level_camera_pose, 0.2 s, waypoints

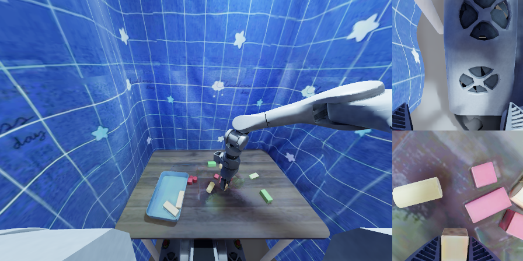R 161 601 400, -2 100 1, 75 0 66, 32. L -218 931 33, -2 100 7, 100 2 0, 119. Base. Camera 648, -1 49 87, 100 1 0
R540650350498600501575500566032 L446733258498600507600502500119 B500500500

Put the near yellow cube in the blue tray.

R537642350498600501575500566019
